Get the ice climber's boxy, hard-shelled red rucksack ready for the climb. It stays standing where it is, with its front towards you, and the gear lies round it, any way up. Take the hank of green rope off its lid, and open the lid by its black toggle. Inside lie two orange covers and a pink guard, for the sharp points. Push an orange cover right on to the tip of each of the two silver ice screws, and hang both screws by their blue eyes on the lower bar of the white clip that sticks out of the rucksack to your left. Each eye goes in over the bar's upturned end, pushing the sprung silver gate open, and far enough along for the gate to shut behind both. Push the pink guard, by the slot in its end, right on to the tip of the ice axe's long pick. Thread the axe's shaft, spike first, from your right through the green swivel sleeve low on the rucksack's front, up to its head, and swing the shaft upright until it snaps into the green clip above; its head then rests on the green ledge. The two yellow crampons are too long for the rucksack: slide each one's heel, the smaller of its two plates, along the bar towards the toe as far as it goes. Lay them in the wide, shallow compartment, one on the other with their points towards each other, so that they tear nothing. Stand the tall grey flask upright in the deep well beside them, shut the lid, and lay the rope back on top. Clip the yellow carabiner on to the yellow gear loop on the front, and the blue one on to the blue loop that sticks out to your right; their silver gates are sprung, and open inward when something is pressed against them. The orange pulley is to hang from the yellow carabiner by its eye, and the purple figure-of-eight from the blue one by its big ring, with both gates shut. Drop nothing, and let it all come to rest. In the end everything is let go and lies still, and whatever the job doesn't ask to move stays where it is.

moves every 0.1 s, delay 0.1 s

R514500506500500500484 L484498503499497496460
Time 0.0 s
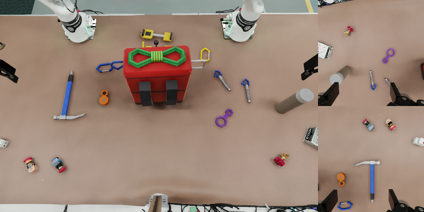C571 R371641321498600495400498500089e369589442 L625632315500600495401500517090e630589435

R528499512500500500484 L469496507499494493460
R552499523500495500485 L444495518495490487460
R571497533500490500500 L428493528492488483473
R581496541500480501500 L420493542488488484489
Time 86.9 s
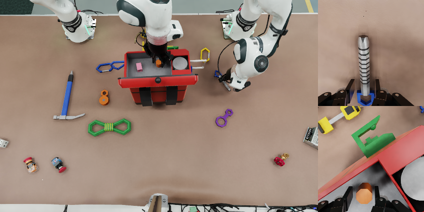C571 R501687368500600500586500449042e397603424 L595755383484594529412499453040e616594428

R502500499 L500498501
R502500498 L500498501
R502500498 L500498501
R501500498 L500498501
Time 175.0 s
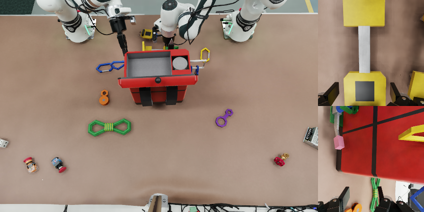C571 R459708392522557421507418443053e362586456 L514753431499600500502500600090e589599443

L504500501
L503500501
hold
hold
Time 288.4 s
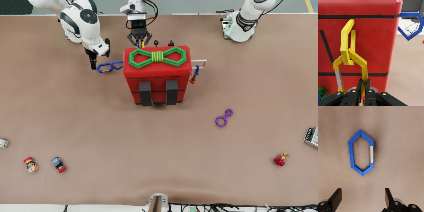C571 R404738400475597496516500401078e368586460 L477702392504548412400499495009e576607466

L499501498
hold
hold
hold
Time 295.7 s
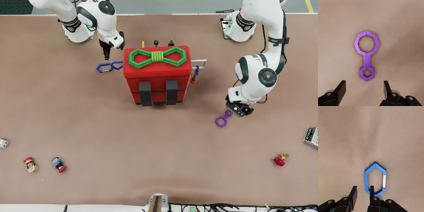C571 R422738411474597496516500401026e374586459 L600740329499600500428500569070e595604425

R494526498 L501538500
R493531496 L503543500
R494530494 L504540500
R495531493 L503530498
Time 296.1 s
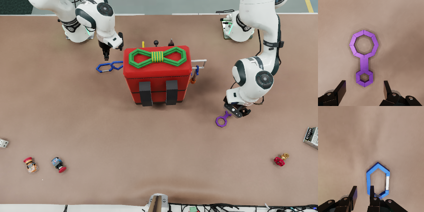C571 R420743413476597497515500401026e377586457 L600749330499600500428499569070e593607421

R496529492 L501521496
R496527492 L500514495
R496524492 L500511496
R498520492 L500509497
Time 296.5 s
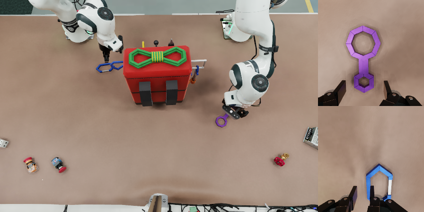C571 R419748413475597497515500401026e381587454 L600753330500600500428500569070e591610419

R498518492 L501508497
R499518492 L501508498
R499519492 L501509498
R499517492 L500509498
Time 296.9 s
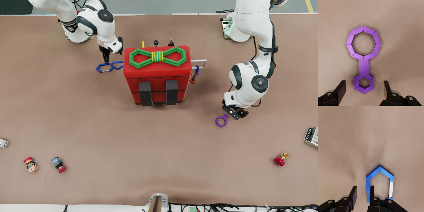C571 R418751413475597497515500401026e383588451 L600754329499600500428500569070e591610418

R499516492 L500508498
R499515492 L500507498
R500514492 L500507497
R501512492 L501507498
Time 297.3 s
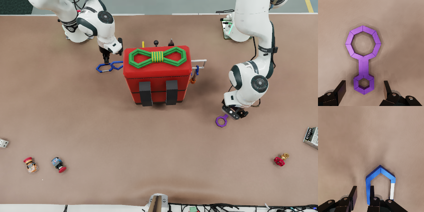C571 R418752413475597497515500401026e384589450 L600754329499600500428500569070e591611418

R501512492 L501506498
R501511492 L501504498
R501511492 L500502499
R500510494
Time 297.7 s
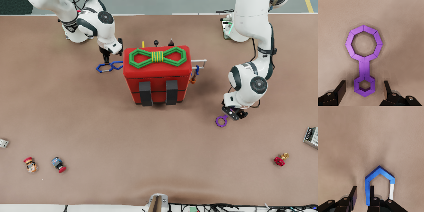C571 R418753412475597496515500401026e385589449 L600756329500600500428500569070e590612417

R500509496
R500506498
R500502500
hold
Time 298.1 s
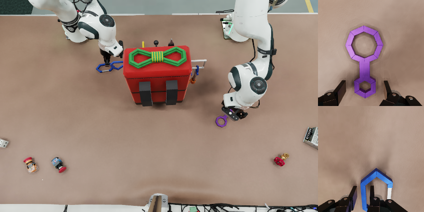C571 R418756410474597496516501401026e388590446 L600756329500600500428500570070e590612417

R500497501
R500496501
R500496501
R500496501
R500496501
R500496501
R500497501
R499497501
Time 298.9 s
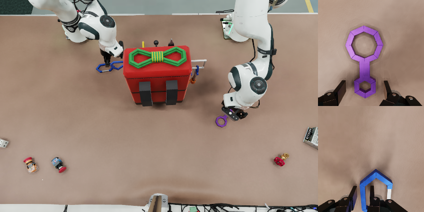C571 R418756410474597496516500401026e389591446 L600756329500600500428500570070e590612417

R498498502
R498499503
R498499503
R498500502
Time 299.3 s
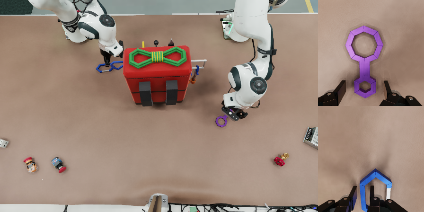C571 R418755410475597496516500401026e388590446 L600756329500600500428500570070e590612417

hold
hold
hold
hold
R501500500500500501473 L500499501500500500460
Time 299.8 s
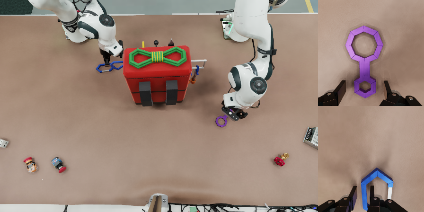C571 R418755411475597496516500401026e388590447 L600756329500600500428500570070e590612417

R501500500500500501473 L500499501500500500460
R501500500500500501474 L500499501500500500460
R501500499500500500491 L500499501500500500460
R501500499500499500491 L500499501500500500462
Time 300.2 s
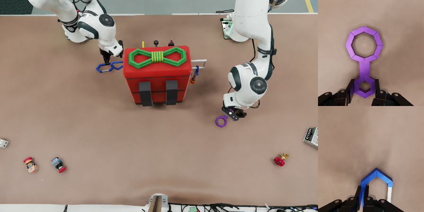C571 R418755411475597496516500401008e388590447 L600756329500600500428500570039e590612417

R501500499500499500491 L500499501500500500462
L500499501500500500462
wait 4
R501490500 L500490501
R500480500 L501480500
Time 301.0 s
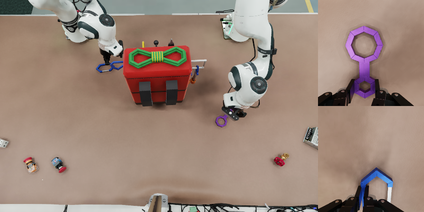C571 R418755411474597496516500401008e386590448 L600756329500600500428500569039e591611418

R502465498500503499492 L505466501
R505452497500507497492 L510455504
R510432492500515492492 L514435511504499498490
R514416488500521488492 L515418516505498497490
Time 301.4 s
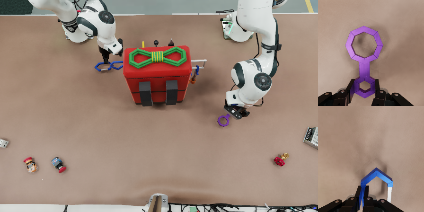C571 R419745408474596496510499400008e378588455 L602745328501600498428502570039e595605423

R517406485501525485492 L508407523506496494490
R518401483501528482492 L500403529505495493490
R519403481503529480492 L489408533502494490490
R520406480504531479492 L482414533499494487490
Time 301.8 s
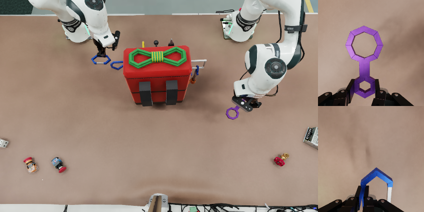C571 R424716403487599500483498401008e360587470 L604717334510599503426505567039e610594435

R522409477505532479492 L472419528491493486490
R517438483504523484492 L477440516490494491490
R518439482505523484492 L474434508482494491490
R522436480507525482492 L470427497471494492490
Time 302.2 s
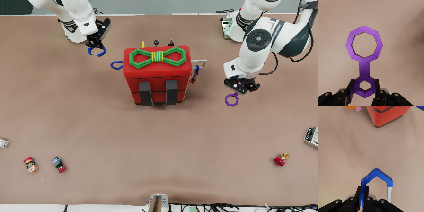C571 R429692397505600503459505409008e348589479 L596699343523597498425519563039e633587443

R526423475508529478492 L461415490461493491490
R529412471509530475492 L450411484453494497490
R529407469509531474492 L447412481450495502490
R531407469510530472492 L444418481451497510490
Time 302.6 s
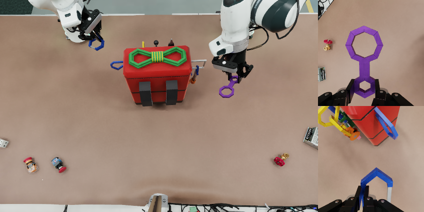C571 R437668390528596504438522425008e345591482 L579677343527588461424545547039e646587448

R532408469511529471492 L441423481452499516490
R534410468512528470492 L437426485455502522490
R534411466512527469492 L434428490457505525490
R537412463513526467492 L431431499461508528490
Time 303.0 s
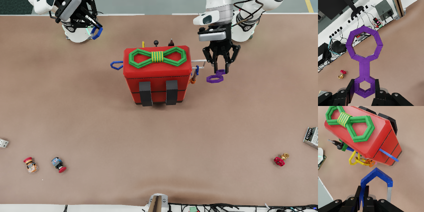C571 R445644384553585502430545444008e344591483 L560659340513569428417547530039e649587452

R539412460513526466492 L428433506464510530490
R542415458514525464492 L426439515468513531490
R545416456514524463492 L424443520470515532490
R552422455515522461492 L422454527474517531490
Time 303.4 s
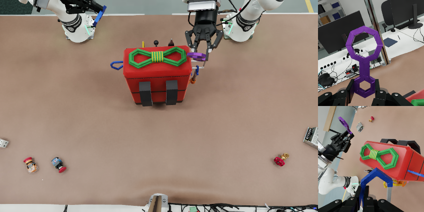C571 R458613376581558493443577470008e343591482 L534640346481535408407525529039e649587456

R558427452516521459492 L419464532477519531490
R567444451516519460492 L420486530482518526490
R572461450515517462492 L419505527486517522490
R573494454512513470492 L432520514490512514490
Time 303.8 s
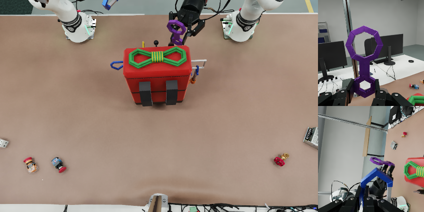C571 R475590368597518484480598491008e346590475 L513635359456510411411503545039e644586456

R572520457509511478492 L444525504492507509490
R559536462506509488492 L461515495494503505490
R546541466503508495492 L472501491494501503490
R527529470501507499492 L480488489494500503490
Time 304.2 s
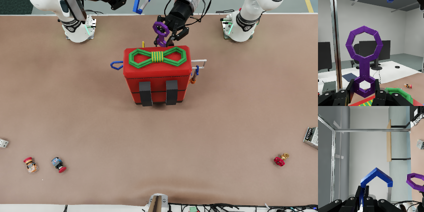C571 R494596364598500480500600500008e354587465 L503646363451506413413500549039e634585455

R512516474500506500492 L484482489494501503490
R503506478500506500492 L486482490495501503490
R499503480500506499492 L486485491495501503490
R498504481500506499492 L488489492496500502490
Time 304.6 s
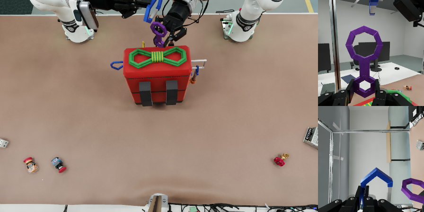C571 R498599362598500480500600500008e359586462 L501642362450502413413500550039e631585454

R498507481500506500492 L491496493
R500508484500504501492 L494501495
R502507488 L497502497
R504505493
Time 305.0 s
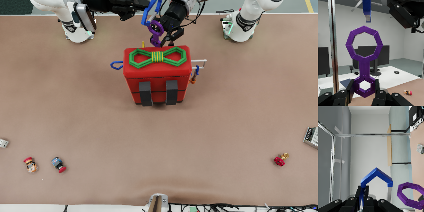C571 R496600358597500476500600500008e359586462 L499641360450500413413500550039e629585454

R504502496
R502500499 L503498501
L503498502
R499498501 L503498502
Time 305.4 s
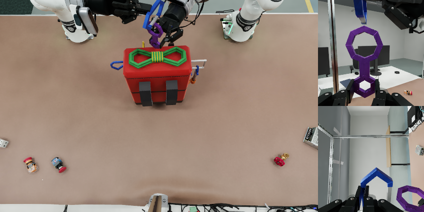C571 R498601357597501475499600500008e361586461 L498642360451500413413500549039e627585454

R498499501 L503498502
R498500501 L503498502
R498500501 L503498502
R498500501 L503498502
R498500501 L503499502
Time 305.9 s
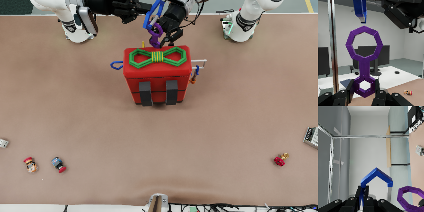C571 R498600357597501475499600500008e361586461 L499641360451500413413500549039e628585454

R498500501 L503500502
R498500502 L502501502
R498500502 L502502502
R498500502 L502503501
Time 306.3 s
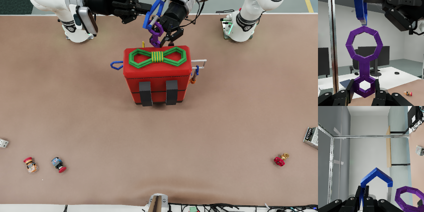C571 R498600357597501475499600500008e361586461 L499641360450499413413500550039e628585454

R498500502 L501502501
R498500502
R498500502
R498500502
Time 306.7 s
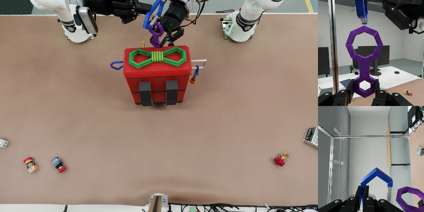C571 R498600357597500475499600500008e361586461 L499641361450500413413500550039e629585454

R498500502
R499504503
R499508503
R499512503
R500514503
R499515501
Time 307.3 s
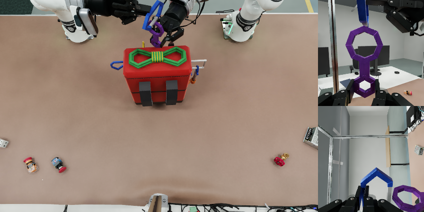C571 R497603358597501475499600501008e361586461 L499641361450500413413500550039e629585454

R499516500
R499518498
R498519497
R499515496
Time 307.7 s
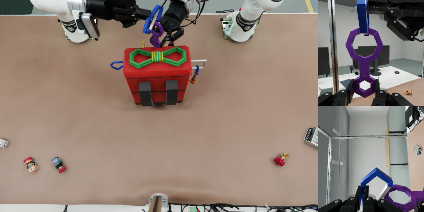C571 R497607358597501475499600501008e360586461 L499641361450500413413500550039e629585454

R501510497
R502505497
R503503498
R501503494
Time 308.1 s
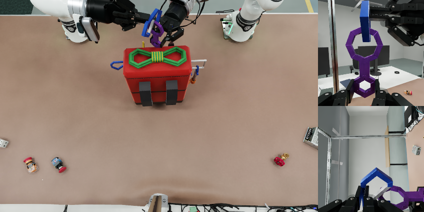C571 R496609358597501475499600501008e360586461 L499641361450500413413500550039e629585454

R499503490
R497503486
R496505484
R499506487
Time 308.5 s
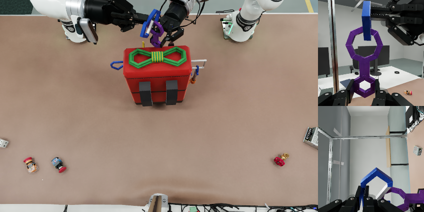C571 R494609356597499475501600501008e360586461 L499641361450500413413500550039e629585454

R502507491
R505506494
R506505495
R505504495
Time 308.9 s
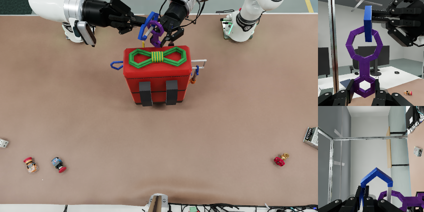C571 R493609354597499474501600501008e360586461 L499641361450500413413500550039e629585454

R505504495
R507503499
R509500503
R511498510
R513496517
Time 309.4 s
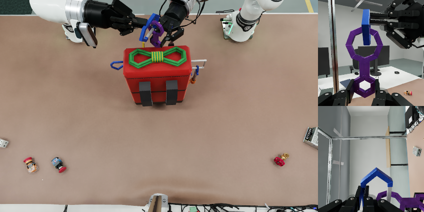C571 R494611354597500475500600500008e361586460 L499641361450500413413500550039e629585454

R515496522
R515497524
R512496522504502498492
R509495520507502496492
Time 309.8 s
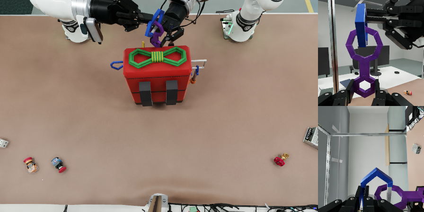C571 R500611360597501477499600500008e362586461 L499641361450500413413500550039e629585454

R503495513514502492492
R498495507520502489492
R495496503525502487492
R493496501528501485492
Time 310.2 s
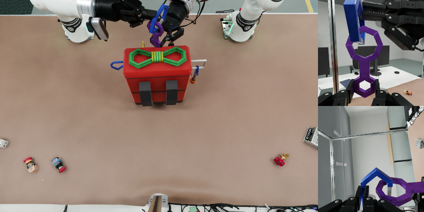C571 R501610362597497475506599511008e362586461 L499641361450500413413500550039e629585454

R493496501529500484492
R493496500529500484492
R494497501529500484492
R496498502529500484492
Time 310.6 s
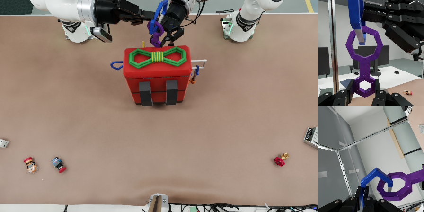C571 R500609360595488472522589539008e362586460 L499641361450500413413500550039e629585454

R496498503529500484492
R496499502529500484492
R497499503522499488492
R497499504514499492492
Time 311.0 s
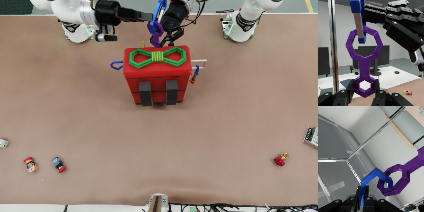C571 R499609359593482468534573560008e362586460 L499641361450500413413500550039e629585454

R498498505508500495492
R498498505506500497492
R499498505505500498492
R499498505504500498492
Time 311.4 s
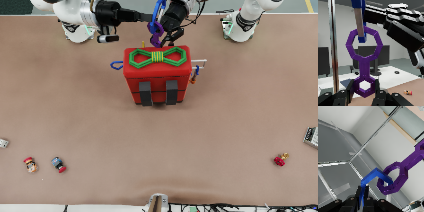C571 R499609359593481468536569563008e362586460 L499641361450500413413500550039e629585454

R498498505503500498492
R497498504
R496498503
R496498502
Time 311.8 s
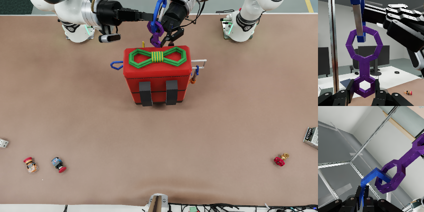C571 R499609360593480468537567565008e361586460 L499641361450500413413500550039e629585454

R497499502
R498500501
hold
hold
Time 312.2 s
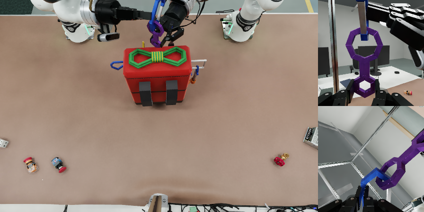C571 R498609360592480467537566565008e360586460 L499641361450500413413500550039e629585454

hold
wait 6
L500500500500500500524
L500500500500500500524
L500500500500500500524
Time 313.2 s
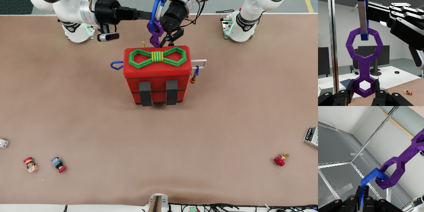C571 R498609360592480467537566565008e360586460 L499641361450500413413500550042e628585454

L500500500500500500518
L501501500500500500505
hold
hold
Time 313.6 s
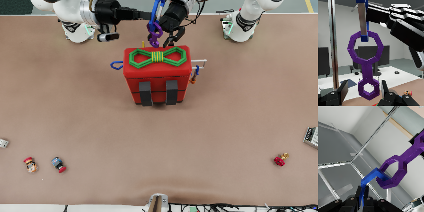C571 R498609360592481467537566565008e360586460 L499641360450500413413500550062e628585454

hold
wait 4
L507500513
L514501525
R501499500 L521500536
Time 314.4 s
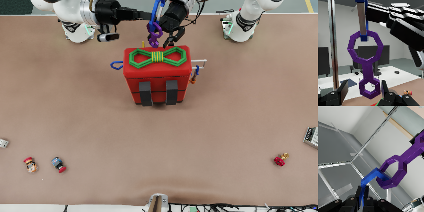C571 R498609360593481467537567565008e360586460 L499642362450501413413500550062e630585454

R501498500 L528496543
R489498500 L541491540
R478498501 L551490534
R456499500501499500492 L572490514498502491500
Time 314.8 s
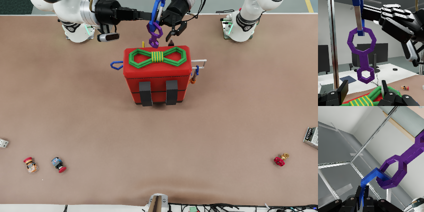C571 R498609360592481467537567565008e359586461 L504644372449502414414500551062e638586457

R436499501 L589491497497504480500
R420498501503497500492 L602491485497507471500
R413496504503496499492 L609488481495510468500
R413497506505494499492 L610487491493513469500
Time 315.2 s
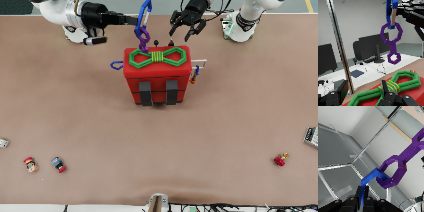C571 R481610355593484467535568565008e351588464 L527644367448516416420523555062e658590464

R416500506506493499492 L607490502492515470500
R421506503508492501492 L597494519492514472500
R426511500510492502492 L588496531491513474500
R433520495513491504492 L570499536492509480500
